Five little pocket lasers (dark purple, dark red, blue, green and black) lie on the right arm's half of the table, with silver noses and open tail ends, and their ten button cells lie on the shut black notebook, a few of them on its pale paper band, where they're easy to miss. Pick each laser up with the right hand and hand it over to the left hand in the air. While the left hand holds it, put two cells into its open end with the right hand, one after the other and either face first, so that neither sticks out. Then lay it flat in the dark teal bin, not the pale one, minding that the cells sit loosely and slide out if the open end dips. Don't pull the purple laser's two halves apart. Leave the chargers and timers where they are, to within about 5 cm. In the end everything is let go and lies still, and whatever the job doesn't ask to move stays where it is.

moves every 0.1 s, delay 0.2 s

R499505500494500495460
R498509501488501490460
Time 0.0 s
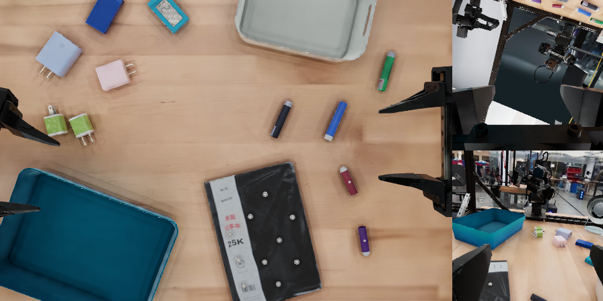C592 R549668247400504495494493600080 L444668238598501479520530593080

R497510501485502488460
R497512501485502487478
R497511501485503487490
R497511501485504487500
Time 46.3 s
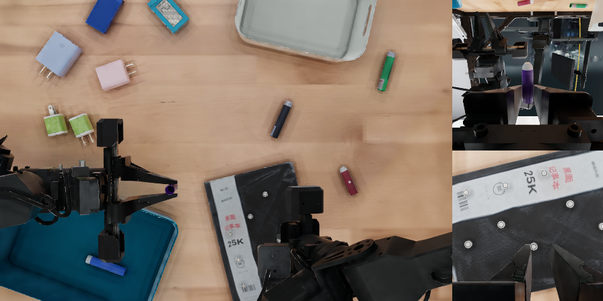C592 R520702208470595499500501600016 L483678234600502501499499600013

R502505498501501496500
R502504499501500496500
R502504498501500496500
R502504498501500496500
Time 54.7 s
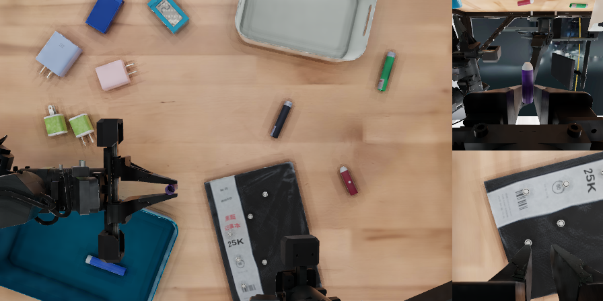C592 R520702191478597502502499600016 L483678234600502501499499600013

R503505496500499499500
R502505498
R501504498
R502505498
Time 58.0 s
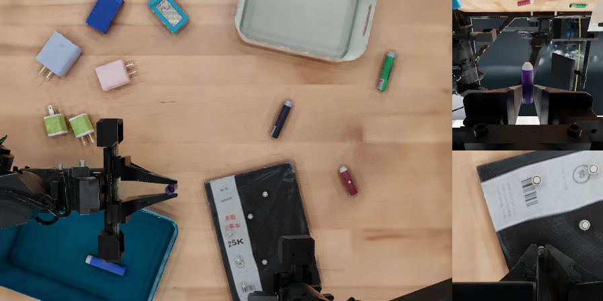C592 R519709191479598502502498600006 L483678234600502501499499600013

R476464535498500506494
R475467538498500507494
R474468539499500507494
R473469540500500508494
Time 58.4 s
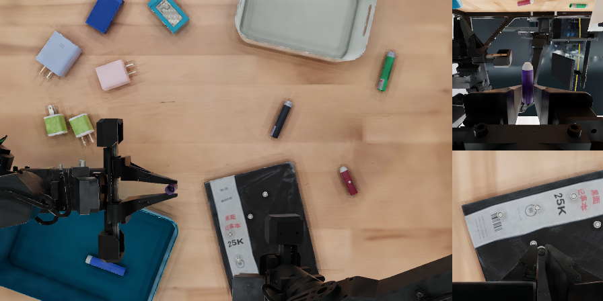C592 R510696203473596500502501600006 L483678234600502501499499600013

R472468539500500508494
R471468539500500508494
R471468538501501508494
R471468537502501508494
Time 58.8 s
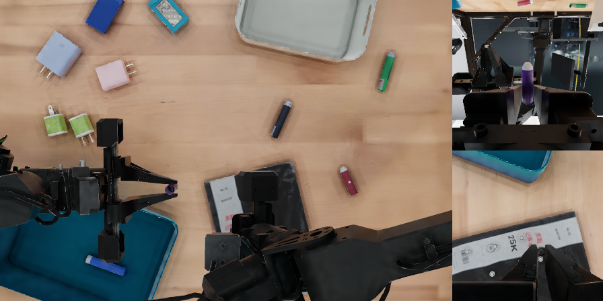C592 R498684218463593499502502600006 L483678234600502501499499600013

R473472529502500507494
R476474523502500506494
R483481513502500503494
R489485507
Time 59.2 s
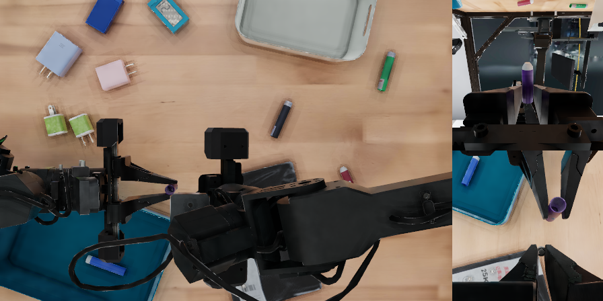C592 R488674229455589501502500600006 L483678234600502501499499600013

R495494502
R498499501
hold
hold
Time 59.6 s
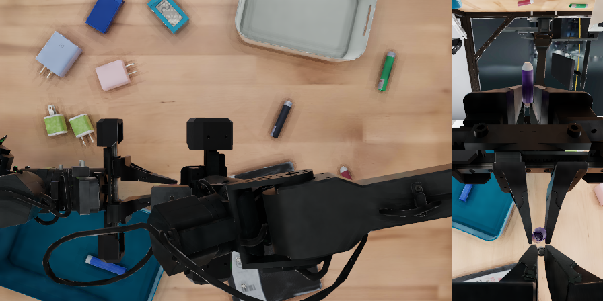C592 R484669231453588502502499600006 L483678234600502501499499600013

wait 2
R497500500
R495501499
R494501500
R496502500
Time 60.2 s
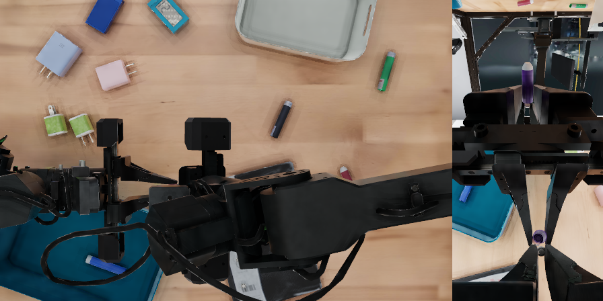C592 R483669231453588502502499600006 L483678234600502501499499600013

R496502501
R496503500
R496504500501501500494
R497502500
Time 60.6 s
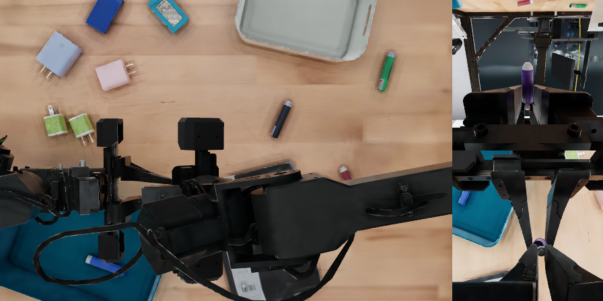C592 R481670232453588502502499600006 L483678234600502501499499600013

hold
hold
R500500500500500500514
R500501500500500500510
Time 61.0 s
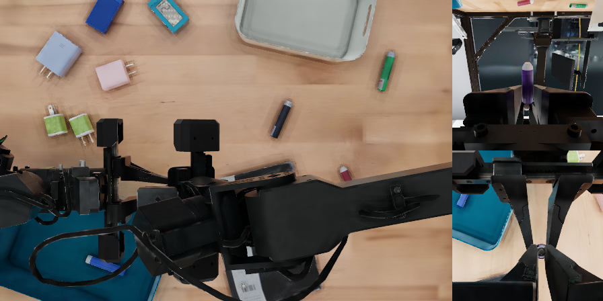C592 R480671231453588502502498600006 L483678234600502501499499600013

R500501501500500500507
hold
hold
hold
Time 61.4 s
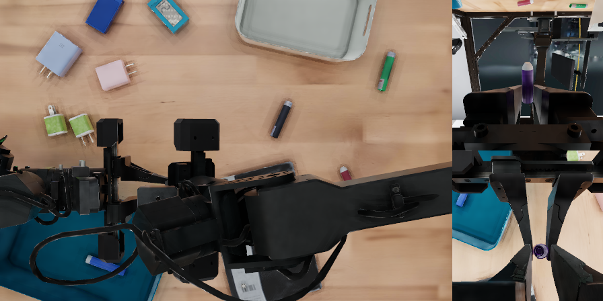C592 R480671231453588503502498600016 L483678234600502501499499600013

hold
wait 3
R508502500501498499510
R517505499502496498510
R521508500505490497506 L494500499500501503490
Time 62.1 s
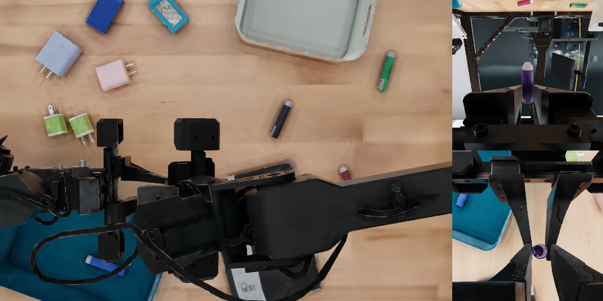C592 R481671232453588503502498600017 L483678234600502501499499600013

R522509501508486496500 L489500497501502505490
R522510500509483495500 L487501493502504510490
R523511500509483494500 L487503492502505513490
R522511500508482495500 L488505490503506515490
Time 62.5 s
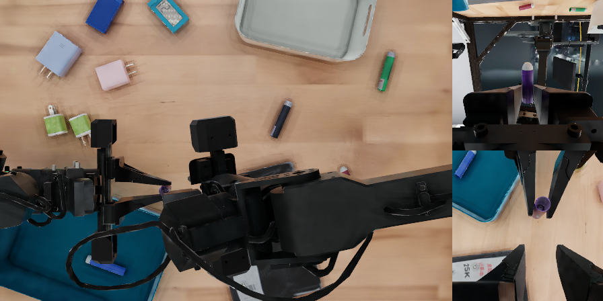C592 R490674232458591503485490598025 L480677233600508499501498600013

R522512500508482495500 L489503488503506514490
R522511500507482495500 L490504487503505515490
R522511501507482495500 L490504488502504515490
R521512500507482495500 L490504488502505515490
